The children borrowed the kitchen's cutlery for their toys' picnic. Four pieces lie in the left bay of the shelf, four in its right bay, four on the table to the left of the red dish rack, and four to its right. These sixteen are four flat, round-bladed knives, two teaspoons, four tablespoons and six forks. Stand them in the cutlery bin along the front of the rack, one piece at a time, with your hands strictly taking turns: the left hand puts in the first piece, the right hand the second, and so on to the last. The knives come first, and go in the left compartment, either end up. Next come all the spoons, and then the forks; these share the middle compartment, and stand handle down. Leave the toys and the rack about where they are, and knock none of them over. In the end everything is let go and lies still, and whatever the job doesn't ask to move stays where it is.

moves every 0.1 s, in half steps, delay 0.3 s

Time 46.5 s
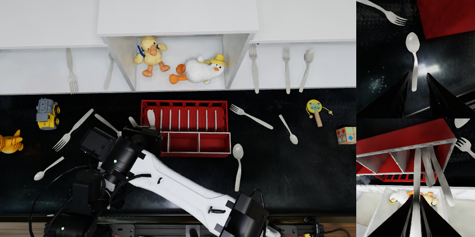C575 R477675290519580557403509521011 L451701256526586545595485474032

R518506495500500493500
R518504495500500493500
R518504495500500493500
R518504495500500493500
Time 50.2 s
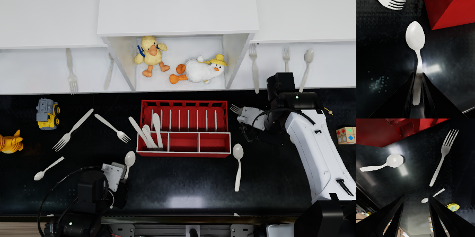C575 R569692292503600501547497588043 L451711254526587541595484473015

R577534497530570538500 L503432534518498498500
R556522497526554533500 L503448531517498500500
R521510505519532525500 L502456528514498500500
R502506508514518519500 L501458527514498500500
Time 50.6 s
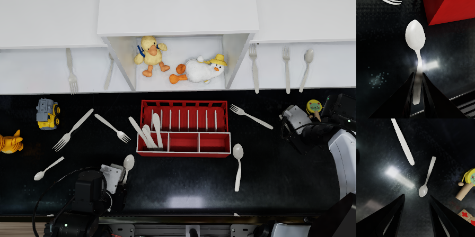C575 R592701290494598520585495552043 L451706253526588539595484473015

R489502512510508514500 L501458527514498500500
R492500512506506512500 L501460527514498500500
R493500510506504512500 L500468522513498499500
R495500511506504509500 L498482513507498500500
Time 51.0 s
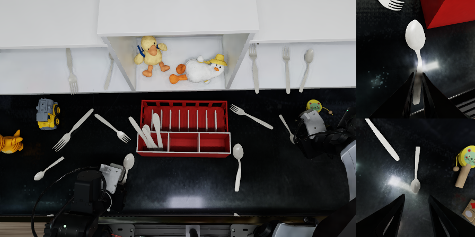C575 R595702290491596527591497542043 L451705254527588540595484472015

R497500508504504508500 L497490508
R498502506504502505500 L497494505
L498498503
hold
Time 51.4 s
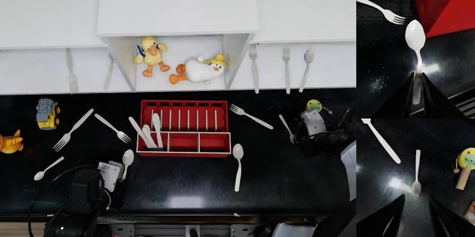C575 R594702290488595529592499540043 L451701256527586544595485472015

R499504497
R501504498
R501506498
R501506498
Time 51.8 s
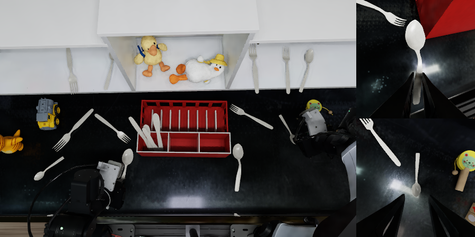C575 R594701291487594531592500540043 L451701256527586544595485472015

R501506498
R499504497
R499504497
R499504497
R499504497
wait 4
L480494508499480502500
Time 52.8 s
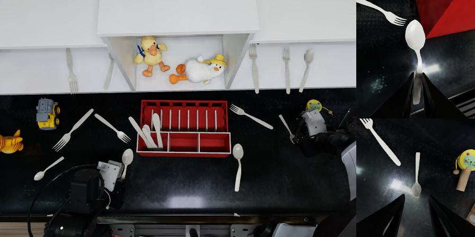C575 R594702291487594530592500540043 L451701256527586544595485472015

L458490515499458502500
L431490526499434502500
L411494531500416500500
L418518528500424500500
L430540520498436499500
L457560502494460498500
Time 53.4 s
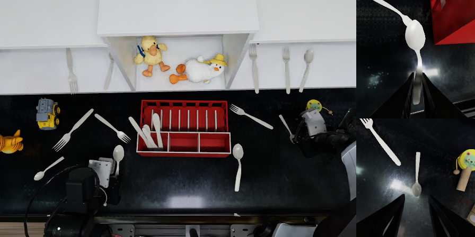C575 R594702291487594530592500540043 L443699261514585550599485498015

L478582480488478499500
L492574473488490499500
L494562474488494499500
L497544476490496500500
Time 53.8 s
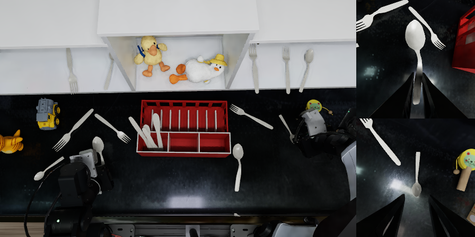C575 R594702291487594530592500540043 L435703267501583556596483522015

L497536476490496500500
L497530476492496502522
L498528479492498502522
L498528479492498502512
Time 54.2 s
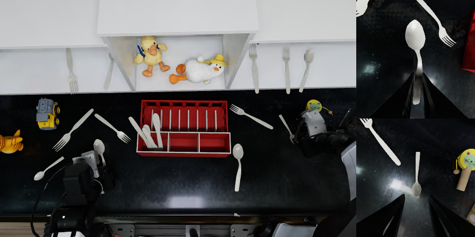C575 R594702291487595530592500540043 L435707266500584555596484524015

L499530477490498500500
L498522482493498500500
L500512490
L499480494
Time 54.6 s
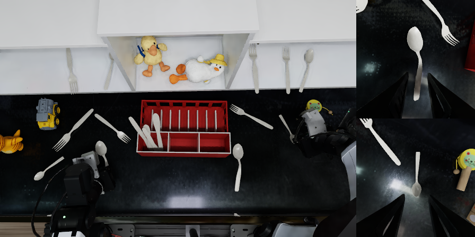C575 R594702291487595530592500540043 L434709265500585553595484526036

L501452496
L497414512488500499519
L492386533481498499519
L485412557461496497509
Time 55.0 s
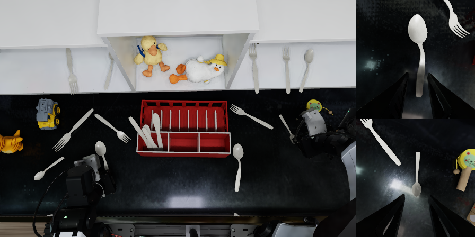C575 R594702291487595530592500540043 L434710260500588547595486527036

L477454565440494495500
L475494568431496494500
L475510572437496493500
L479510570456498494500
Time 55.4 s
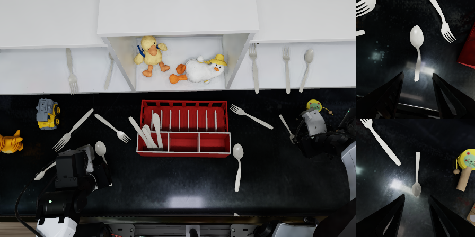C575 R594702291487595530592500540043 L433698265501598522594492532054

L482514558466500493500
L488504538482502495500
L493498524495504497500
L497490515
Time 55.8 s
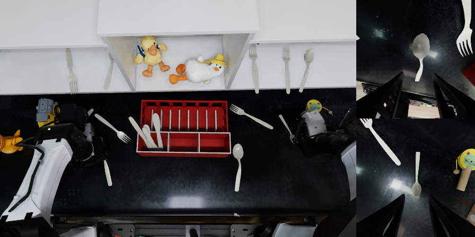C575 R594702291487595530592500540043 L430702274505599487593500537054

L498490513
L498490513
L498490513
L498494511
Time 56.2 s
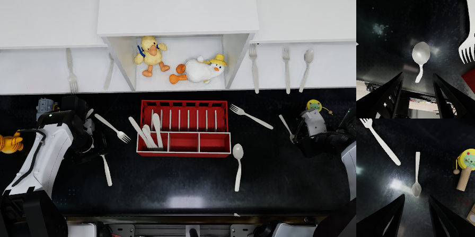C575 R594702291487595530592500540043 L429703276505598484593501537054

L499498504
hold
hold
hold
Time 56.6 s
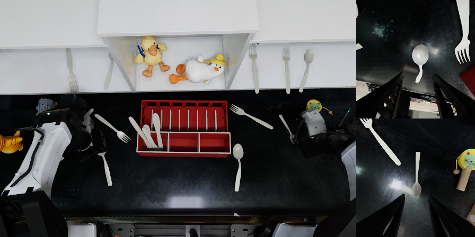C575 R594702291487595530592500540043 L428702277505599485593501536054

hold
L499504512506498502500
L496510524514498505500
L496524519514498505500
L500538507511498505500
L503548485
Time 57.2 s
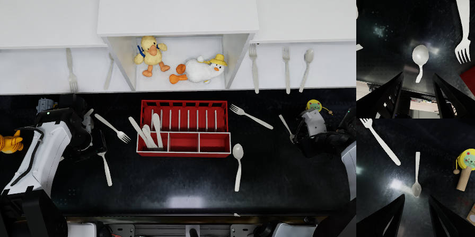C575 R594702291487595530592500540043 L428702279505599487594500535054

L503552478
L502546480494496501500
L502542480493496503500
L502532482494498501500
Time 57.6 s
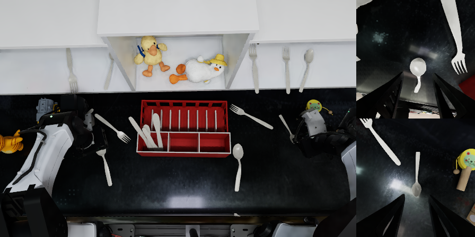C575 R594702291487595530592500540043 L428707282504600494594498535054

L502524482
L501518484
L503516485
L503514485496498502495
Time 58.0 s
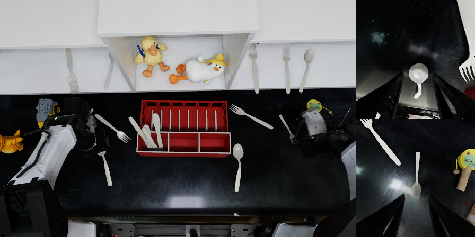C575 R594702291487595530592500540043 L428711281504600493594499535054

L503514485496498502495
L503514485496496502491
L501510488498496503491
L502506489499498502491
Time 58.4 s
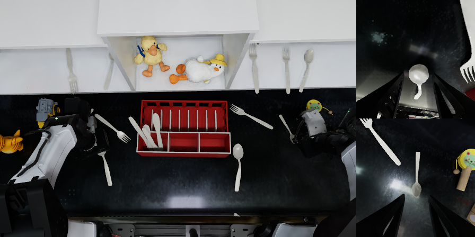C575 R594702291487595530592500540043 L428712281504600493594499535050

L504506491498500499491
L505506489498500499491
L505506489497500498491
L505490493497500498495
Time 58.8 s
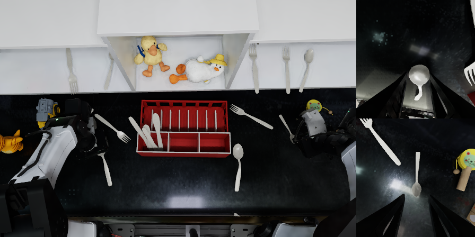C575 R594702291487595530592500540043 L427712281502600493593500537037

L504476498497500498495
L503458502498500499495
L501440516503500499506
L500434529512500501500
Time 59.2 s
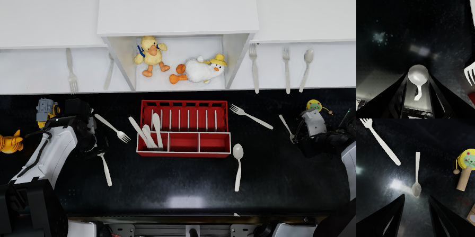C575 R594702291487595530592500540043 L427712279503600491593501537037

L499434533514500500500
L501446527513500502500
L501456527514500500500
L501464523513500502500
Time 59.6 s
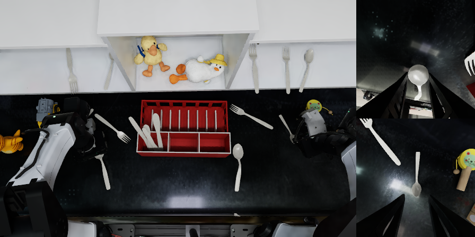C575 R594702291487595530592500540043 L428707278503599486593502537037

L501466523512500501500
L502466521512500501500
L501466523512500501500
L501474520512502501500
L502484511507502500500
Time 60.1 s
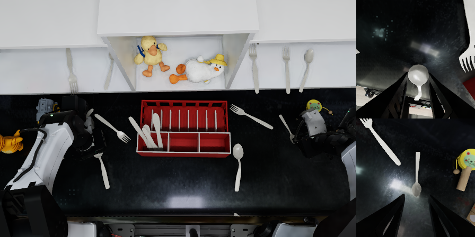C575 R594702291487595530592500540043 L427705279503599487593502537037

L503494502
hold
hold
hold
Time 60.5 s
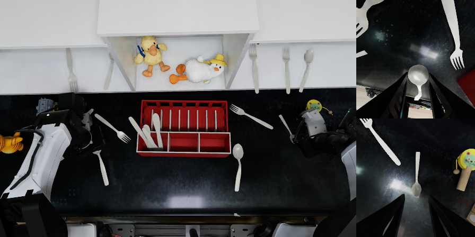C575 R594702291487595530592500540043 L427702281503600492593501537037

hold
L505468506509508511500
L514436512519518522500
L526392523538528536500
L527368528549532546500
L535358527556532548500
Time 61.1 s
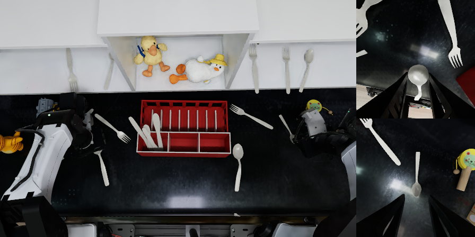C575 R594702291487595530592500540043 L430698281500600495595502532037

L540358527562530547500
L551364525563526539500
L559368524566522531500
L573374528568516518500
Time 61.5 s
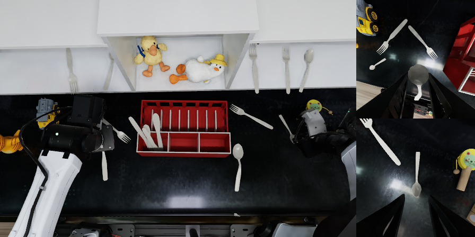C575 R594702291487595530592500540043 L440674285483594530598514511037

L584380529570514507500
L597394525567506490500
L607404518562500477500
L618432515554490457500
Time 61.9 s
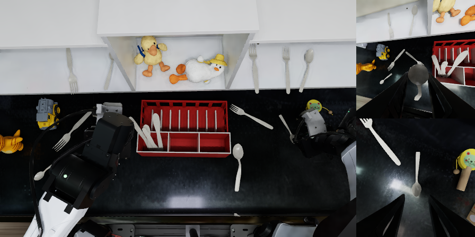C575 R594702291487595530592500540043 L457653289486574566598519499037

L628454515547480438500
L616516514534478451500
L604580511519478472500
L557626505506482516500
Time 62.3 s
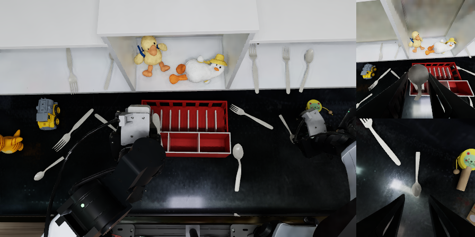C575 R594702291487595530592500540043 L481635291507547588600494496037

L520630499502488547500
L491614499502490543500
L486606500503492531500
L484608499501494523500
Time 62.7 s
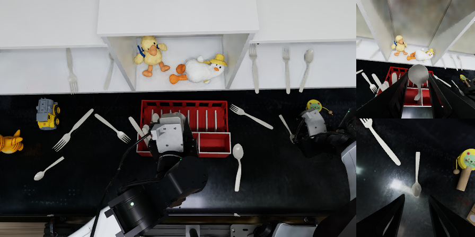C575 R594702291487595530592500540043 L497646291507539592599486499037

L487612498498494520500
L488612497496496519500
L489610495498496518500
L487606494496496517500
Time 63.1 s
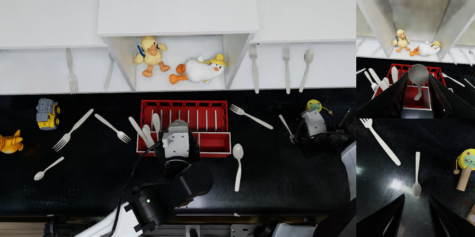C575 R594702291487595530592500540043 L497658290503537593600492500037

L486604493496496517500
L483578496497494515500
L482556495498494513500
L482538498499494512500
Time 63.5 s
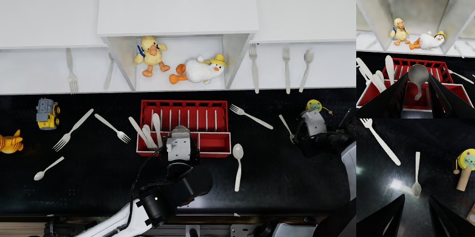C575 R594702291487595530592500540043 L498671290503538593600494499037

L482534498499494512500
L482534498499496512500
L482534498498496511500
L485528497498496511500
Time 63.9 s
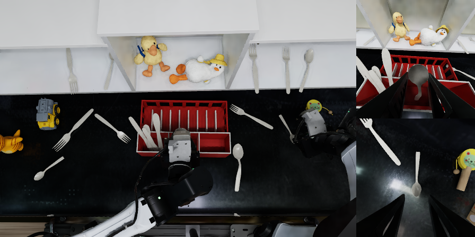C575 R594702291487595530592500540043 L497674290502538593600495499037

L491514499498496506500
L494508501
L496504499
L498504499
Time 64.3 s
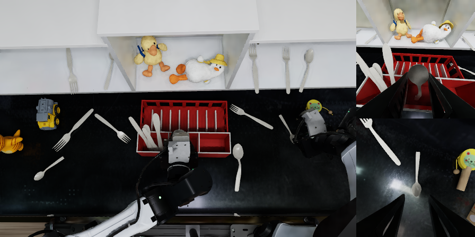C575 R594702291487595530592500540043 L496677289499538592600499501037

hold
hold
hold
R497520498 L500500500500502500514
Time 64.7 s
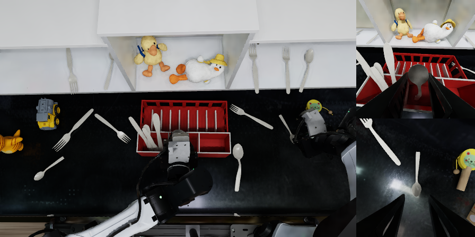C575 R594702291487595530592500540043 L495678289498539592600500502037

R495540494499500502500 L500500500500502500514
R489552488 L500482483500502500508
R489556485494500505500 L502462465
R491546489495500504500 L488424453502496489500
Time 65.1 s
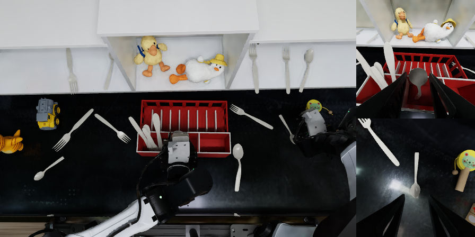C575 R594703291488594532592498540043 L495678289498539592600500502049

R493538493 L476382457508488474500
R495526494 L435360489512466455500
R495520494 L399360516512450443500
R493514495 L364390535507436437495
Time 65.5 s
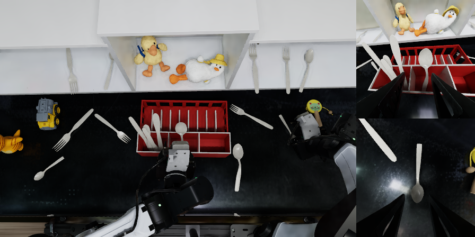C575 R594711290487594531592499540043 L491676281495544590599510501050

R495512497 L349414544504430435495
R493512495498500503495 L345460535492430441500
R493512495498500503495 L350496523480434448500
R495510494496502502491 L359534508468436451500
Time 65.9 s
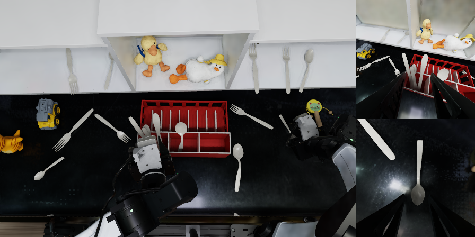C575 R594712290487594531592499540043 L468660284475546585594491532045

R495510494496502502491 L370554498462438450500
R496510495496502502491 L382570485458436442500
R497510493496502502491 L390582476454434437500
R497510493496502502491 L400586463460428427500
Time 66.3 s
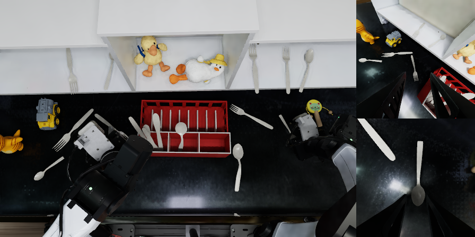C575 R593712290487594531592500540032 L438665285453565560569485571045

R499510494496502499491 L405584459468424422500
R501494496496502499491 L412576454482418417500
R503480499496502499491 L418570456490414416500
R506460502496502499495 L420562457506410417500
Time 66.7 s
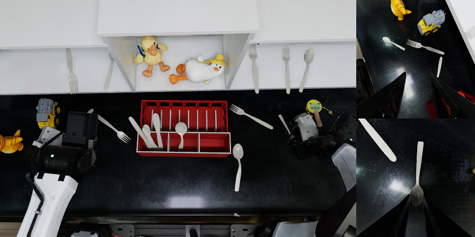C575 R593712290486594531592500540022 L415681276458589515525496597045

R510442510499502497495 L420556462515408421500
R515434520505502493495 L418544471530414428500
R518428527511502491506 L414536480540422438500
R520436528514502490500 L422522500546442454500
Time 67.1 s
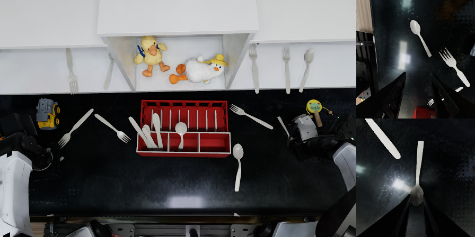C575 R591711287482595525592507540021 L396695263496600493469506595045

R516448526513502492500 L428512516549462471500
R513458523510500492500 L455496530541484487500
R512460521509500494500 L475486533531496494500
R514460522510502492500 L484482530522500500500
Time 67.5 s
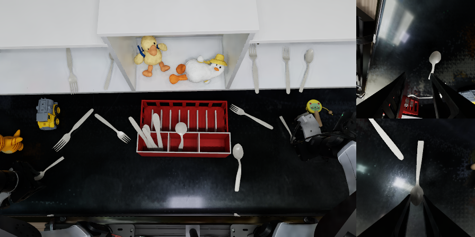C575 R592707288484595525592505540021 L384703254524597509435509576045

R513462523512502494500 L482484526518502502500
R511468520509502494500 L483486522515502503500
R506480512507502497500 L482486519513500502500
R502492504 L485490514511500502500
